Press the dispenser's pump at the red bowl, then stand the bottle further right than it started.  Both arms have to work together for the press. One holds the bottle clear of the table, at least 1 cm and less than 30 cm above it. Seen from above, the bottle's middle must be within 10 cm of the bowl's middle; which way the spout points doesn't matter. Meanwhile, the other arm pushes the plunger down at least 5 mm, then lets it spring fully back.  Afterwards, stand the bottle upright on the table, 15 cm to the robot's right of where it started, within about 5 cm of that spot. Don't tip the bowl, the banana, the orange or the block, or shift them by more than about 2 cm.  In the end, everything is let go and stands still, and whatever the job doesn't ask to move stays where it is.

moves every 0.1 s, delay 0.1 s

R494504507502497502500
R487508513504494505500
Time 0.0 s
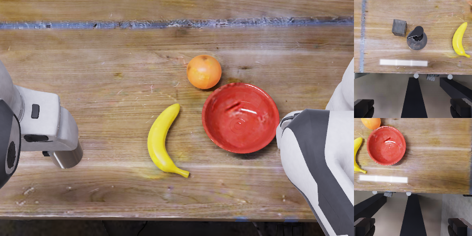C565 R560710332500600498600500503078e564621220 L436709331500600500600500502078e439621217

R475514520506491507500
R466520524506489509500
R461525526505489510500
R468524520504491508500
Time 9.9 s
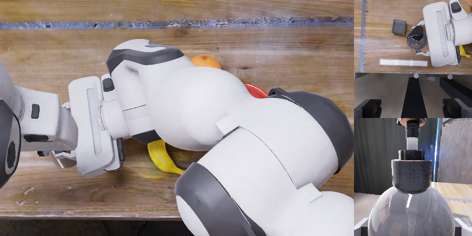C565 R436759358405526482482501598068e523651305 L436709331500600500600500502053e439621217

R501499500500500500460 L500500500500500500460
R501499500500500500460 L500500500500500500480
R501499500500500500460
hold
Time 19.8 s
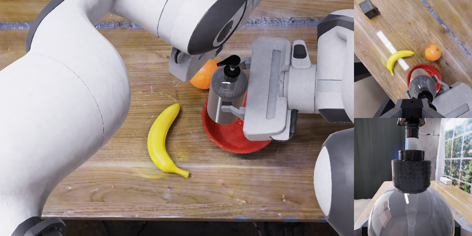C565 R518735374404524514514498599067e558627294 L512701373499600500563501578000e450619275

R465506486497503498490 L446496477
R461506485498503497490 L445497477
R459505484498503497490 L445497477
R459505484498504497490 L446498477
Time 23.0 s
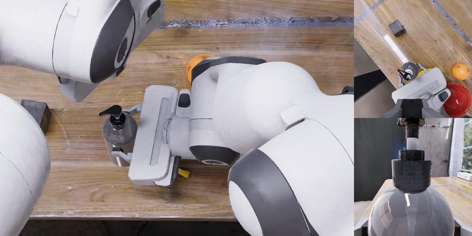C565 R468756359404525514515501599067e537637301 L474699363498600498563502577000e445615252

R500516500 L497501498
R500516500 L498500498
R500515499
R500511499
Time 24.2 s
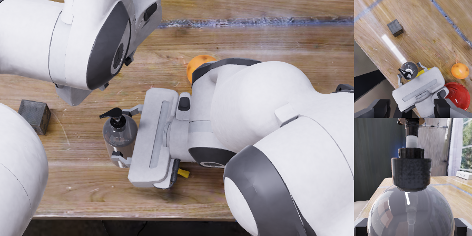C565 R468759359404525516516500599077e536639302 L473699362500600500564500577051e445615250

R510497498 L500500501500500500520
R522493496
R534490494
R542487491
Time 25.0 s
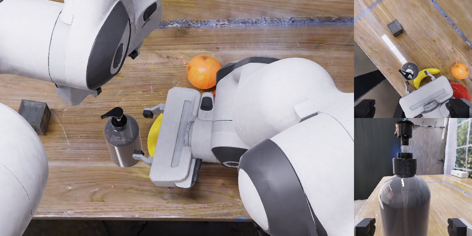C565 R480758360405526518519500598077e541637301 L473699362500600500564500577076e445615250

R521485486
R518487486
R517488487
R517488488
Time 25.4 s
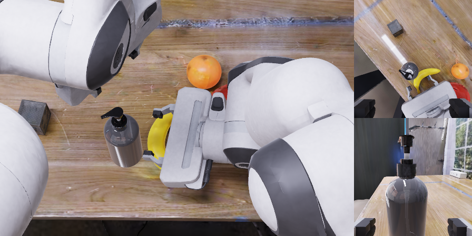C565 R484757359405526518519500598077e543635300 L473699362500600500564500577076e445615250

R518488488
R518488489
R516489489
R512490489
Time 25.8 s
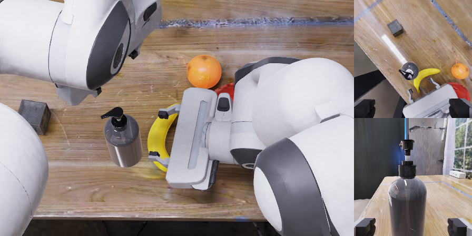C565 R487756358405526518519500598077e544634300 L473699362500600500564500577076e445615250

R510490489
R508491489
R508491490
R507491490
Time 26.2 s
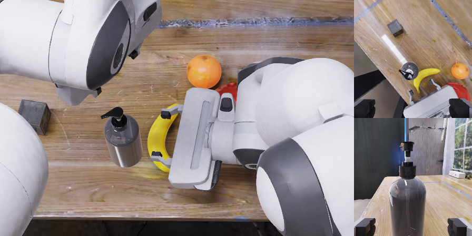C565 R487755358405526518519500598077e545633299 L473699362500600500564500577076e445615250

R507492490
R507492490
R508492490
R507492490
R507492490
R507492491
R507492491
R507492491
R507492491
R507492491
R507492492
R506493494
R503496496
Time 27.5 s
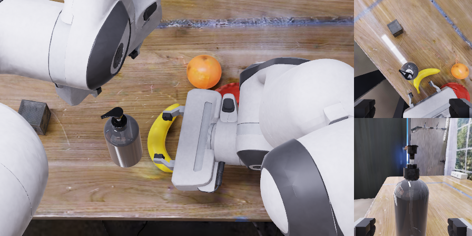C565 R489754356405526516517499599077e546632298 L473699362500600500564500577076e445615250

R501498498
hold
hold
hold
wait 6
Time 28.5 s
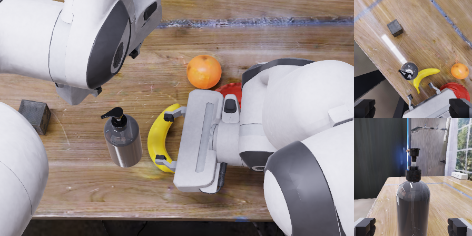C565 R489753356405526516516500599077e546632297 L473699362500600500564500577076e445615250

hold
hold
hold
hold
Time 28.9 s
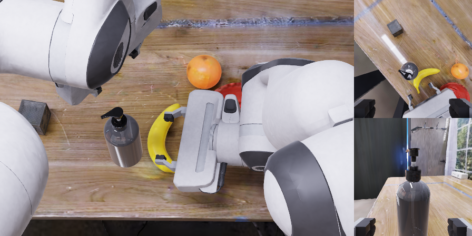C565 R489753356405526516517500599077e546632297 L473699362500600500564500577076e445615250

done
